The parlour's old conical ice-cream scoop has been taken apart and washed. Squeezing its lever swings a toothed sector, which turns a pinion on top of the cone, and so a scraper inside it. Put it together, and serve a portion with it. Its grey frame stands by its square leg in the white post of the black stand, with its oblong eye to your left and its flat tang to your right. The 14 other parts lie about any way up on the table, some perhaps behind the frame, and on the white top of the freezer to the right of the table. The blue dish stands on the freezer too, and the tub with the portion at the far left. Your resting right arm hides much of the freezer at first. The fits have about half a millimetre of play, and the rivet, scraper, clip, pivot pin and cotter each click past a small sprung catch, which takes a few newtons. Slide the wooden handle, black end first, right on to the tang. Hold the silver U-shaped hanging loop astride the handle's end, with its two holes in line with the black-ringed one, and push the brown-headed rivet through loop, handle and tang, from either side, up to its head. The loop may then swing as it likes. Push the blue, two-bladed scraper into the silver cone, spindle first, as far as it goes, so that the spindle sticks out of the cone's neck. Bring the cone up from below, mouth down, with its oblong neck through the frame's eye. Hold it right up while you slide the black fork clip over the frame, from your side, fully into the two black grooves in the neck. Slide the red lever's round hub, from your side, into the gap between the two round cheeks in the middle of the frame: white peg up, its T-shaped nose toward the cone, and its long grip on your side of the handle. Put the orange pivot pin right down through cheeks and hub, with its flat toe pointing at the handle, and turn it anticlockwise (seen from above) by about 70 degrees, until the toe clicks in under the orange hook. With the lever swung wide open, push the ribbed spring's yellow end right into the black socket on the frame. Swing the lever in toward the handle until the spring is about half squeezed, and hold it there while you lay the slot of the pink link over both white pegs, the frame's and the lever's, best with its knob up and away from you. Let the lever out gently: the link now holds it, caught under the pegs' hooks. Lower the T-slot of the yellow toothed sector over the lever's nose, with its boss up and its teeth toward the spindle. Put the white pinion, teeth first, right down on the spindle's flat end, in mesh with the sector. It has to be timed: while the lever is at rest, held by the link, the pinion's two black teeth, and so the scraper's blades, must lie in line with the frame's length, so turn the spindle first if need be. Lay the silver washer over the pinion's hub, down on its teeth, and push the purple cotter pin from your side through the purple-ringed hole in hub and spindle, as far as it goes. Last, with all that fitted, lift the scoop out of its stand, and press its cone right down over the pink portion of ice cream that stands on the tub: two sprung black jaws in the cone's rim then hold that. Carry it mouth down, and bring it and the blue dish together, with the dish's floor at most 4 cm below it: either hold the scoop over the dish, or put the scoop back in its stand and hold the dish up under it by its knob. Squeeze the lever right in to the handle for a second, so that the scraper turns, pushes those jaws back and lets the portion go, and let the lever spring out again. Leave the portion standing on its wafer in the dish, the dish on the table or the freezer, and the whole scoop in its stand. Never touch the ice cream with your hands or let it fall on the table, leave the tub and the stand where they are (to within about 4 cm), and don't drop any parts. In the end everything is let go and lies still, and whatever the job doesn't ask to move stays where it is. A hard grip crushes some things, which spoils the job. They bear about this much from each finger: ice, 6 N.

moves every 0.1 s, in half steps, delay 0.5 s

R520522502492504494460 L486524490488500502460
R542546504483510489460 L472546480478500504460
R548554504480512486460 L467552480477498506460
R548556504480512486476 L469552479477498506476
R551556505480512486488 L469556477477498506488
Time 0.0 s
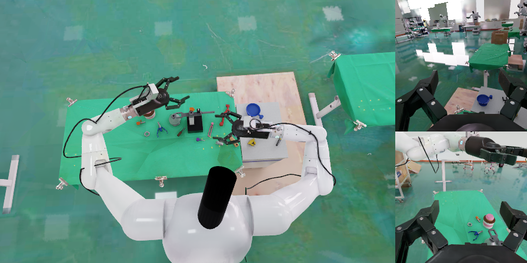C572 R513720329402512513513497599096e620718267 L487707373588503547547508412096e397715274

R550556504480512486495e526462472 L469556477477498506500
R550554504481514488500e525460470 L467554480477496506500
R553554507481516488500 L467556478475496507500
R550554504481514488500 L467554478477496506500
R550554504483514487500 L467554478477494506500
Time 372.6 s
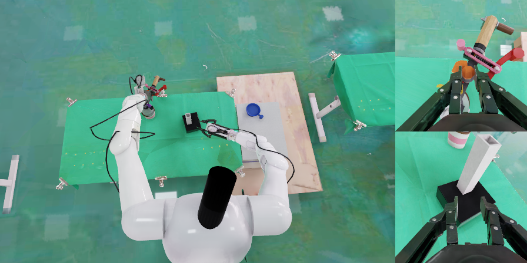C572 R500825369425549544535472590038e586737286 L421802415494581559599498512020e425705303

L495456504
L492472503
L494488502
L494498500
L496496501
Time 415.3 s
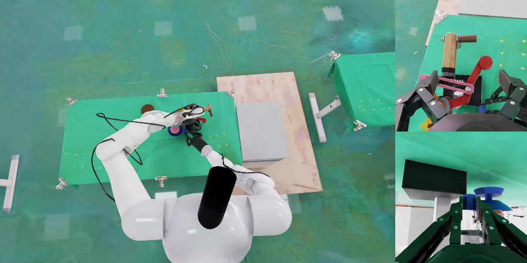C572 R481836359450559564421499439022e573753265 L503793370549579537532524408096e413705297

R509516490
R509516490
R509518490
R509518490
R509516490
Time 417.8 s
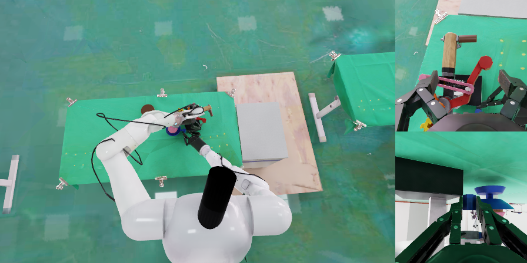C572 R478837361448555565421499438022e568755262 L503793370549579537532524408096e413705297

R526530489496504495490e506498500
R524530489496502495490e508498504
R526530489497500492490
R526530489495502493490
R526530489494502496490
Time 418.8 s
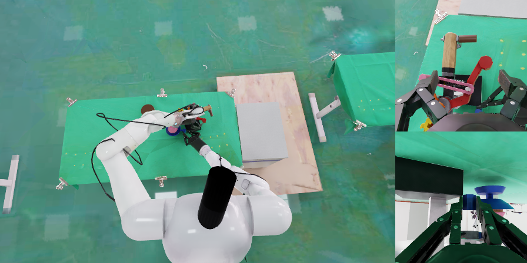C572 R478837361448555565422499438022e568754262 L503793370549579537532524408096e413705297

R526530489494504496513
R532530495496504495500
R533530497497504492500
R532530495495504493500
R533528497495504493500
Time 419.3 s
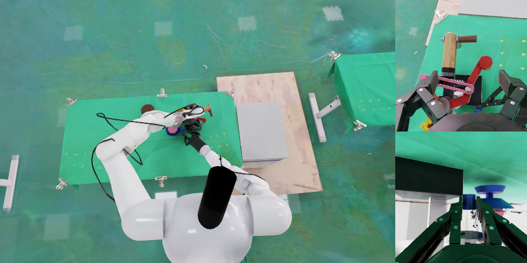C572 R477837360447555565422499438033e568754262 L503793370549579537532524408096e413705297

R539524490496504495500
R543520485498504494500
R545512478498504494500
R538500476
R519476476
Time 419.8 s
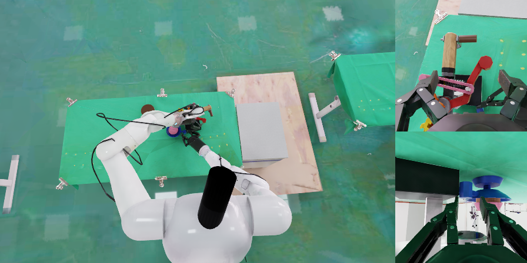C572 R476837360447556564422498437036e569754262 L503793370549579537532524408096e413705297

R523476470
R521488480
R511500494
hold
hold
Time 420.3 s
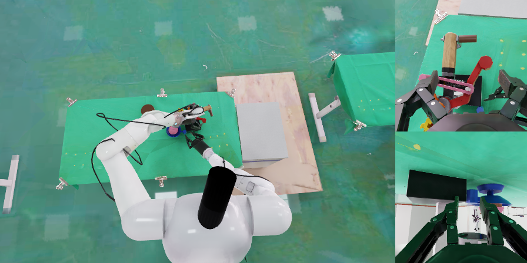C572 R484837355450557565421500439036e575754260 L503793370549579537532524408096e413705297

hold
hold
hold
L503486497485498499487
L507474495469494496487
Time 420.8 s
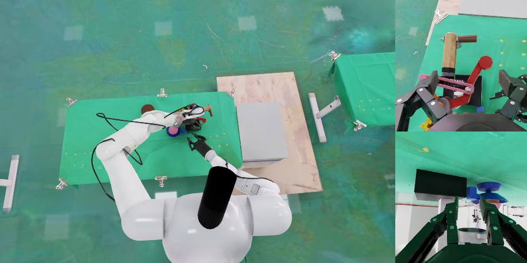C572 R487835352450558565421500439036e579753259 L503793370549579537532524408096e415704298

L535474521480492492491
L556494533495492493500
L556506533501494496500
L535504526501496497500
L517518519506500504500
L508530516510504511500
L508532512510506511500
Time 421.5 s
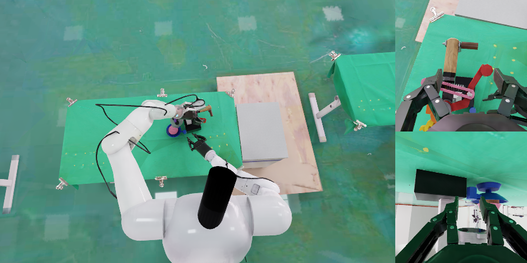C572 R487835352450558565421500439036e579753259 L509789373551581529538510408083e422700303

L508524510507506508500
L505520509505504507500
L503516508504502505500
L504514505
L504516505
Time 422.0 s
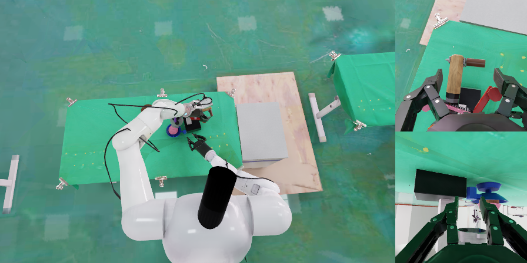C572 R487835352450558565421500439036e579753259 L515794379547581534537517408083e430702306

L505516507
L504514505
L503508503
L501504502
hold
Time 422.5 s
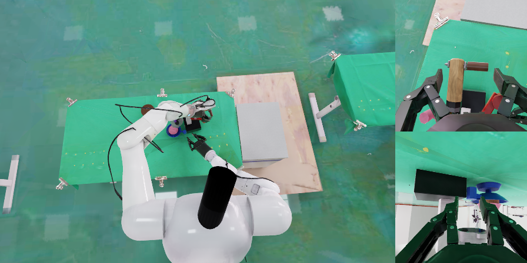C572 R487835352450558565421500439036e579753259 L517797380546582535535520408083e433704307

hold
hold
hold
L499502498500500500491
L501502497500500500491
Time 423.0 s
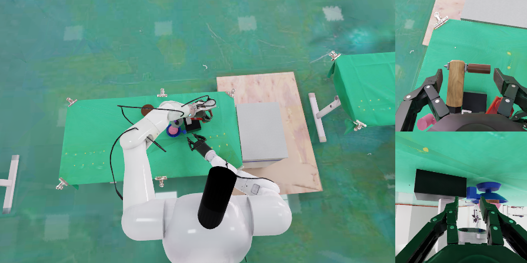C572 R487835352450558565421500439036e579753259 L517799381545582535534520408083e435705307

L499502498500500500482
L497502499500500500487
L497500499500500500492
L497500499
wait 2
L500502500500500500506
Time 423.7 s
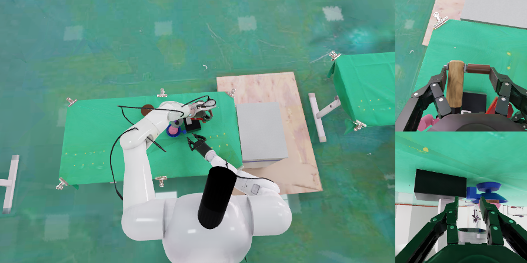C572 R487835352450558565421500439036e579753259 L517799381546582535534520408067e435705307

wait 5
L500500500500500500519
L498500501500500500519
L498500501500500500514
hold
hold
hold
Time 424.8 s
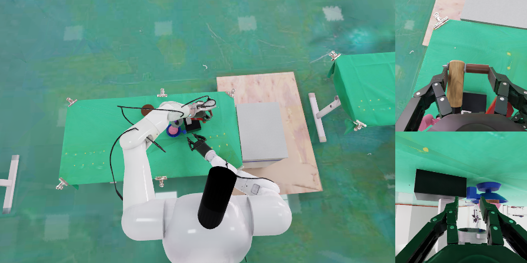C572 R487835352450558565421500439036e579753259 L517799381546582535534520408071e435705307

hold
L495488498
L491476493
L486452490
L481438490
L468424482
L460416472
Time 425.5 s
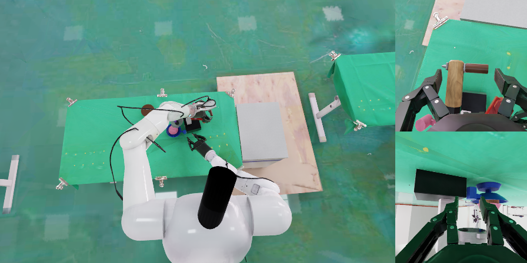C572 R487835352450558565421500439036e579753259 L517799380546582535534520408086e433704307

L443444478
L433478484
L426496484
L433492484
L433490484
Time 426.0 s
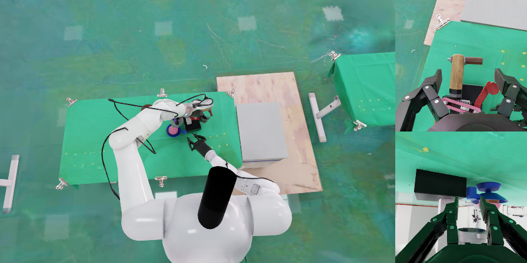C572 R487835352450558565421500439036e579753259 L510783375546582535534520408086e424697305

L432492482
L431492484
L433492484
L437492484
L462494490
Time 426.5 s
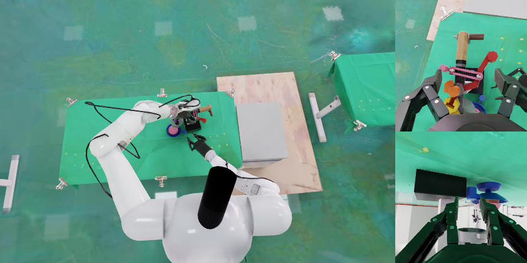C572 R487835352450558565421500439036e579753259 L493779371546582535534520408086e410693298

L469496492
L469496492
L466496493
L475496496
L480496497
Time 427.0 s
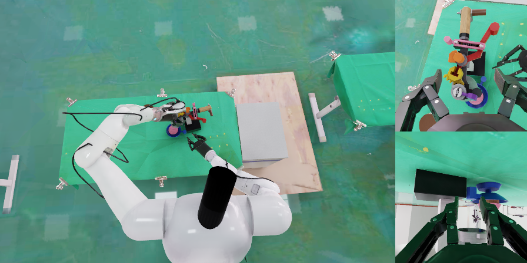C572 R487835352450558565421500439036e579753259 L477778368545582535534520408086e400692290

L484498497
L486498496
L486498496
L486496496
L487496498
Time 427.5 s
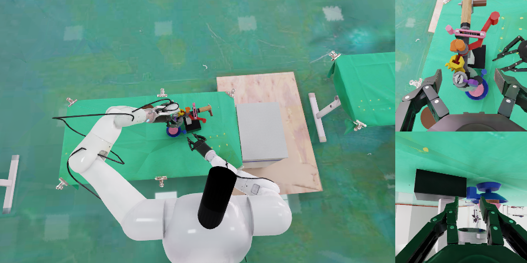C572 R487835352450558565421500439036e579753259 L470777366546582535534520408086e397692286

L492498501
hold
hold
hold
hold
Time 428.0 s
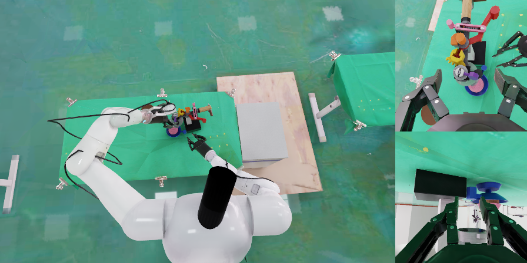C572 R487835352450558565421500439036e579753259 L467777365546582535534520408086e395692284

hold
hold
hold
hold
hold
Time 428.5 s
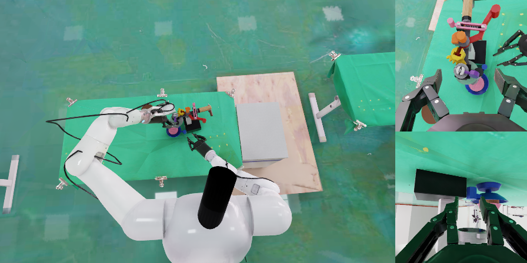C572 R487835352450558565421500439036e579753259 L466777365546582535534520408086e395691284

hold
hold
hold
hold
hold
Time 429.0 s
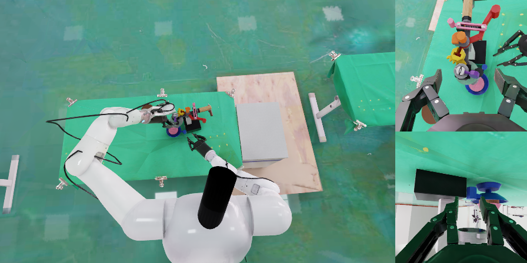C572 R487835352450558565421500439036e579753259 L466777365546582535534520408086e395691284

done
